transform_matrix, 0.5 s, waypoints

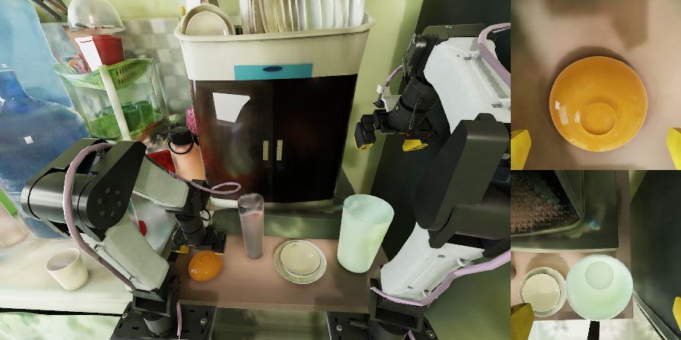R 272 -270 386, 45 2 -89, 2 -100 -1, 94. L 210 206 73, 21 0 -98, -2 -100 -1, 94. Camera -247 -6 633, 85 8 -52, 7 -100 -4
right matrix: 0.892 0.024 0.452 0.272 0.015 -1.000 0.022 -0.270 0.452 -0.013 -0.892 0.386; gripper: 0.094
left matrix: 0.978 -0.016 0.207 0.210 -0.017 -1.000 0.002 0.206 0.207 -0.005 -0.978 0.073; gripper: 0.094

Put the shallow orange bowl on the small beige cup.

left matrix: 0.979 -0.010 0.203 0.210 -0.011 -1.000 0.003 0.206 0.203 -0.005 -0.979 0.064
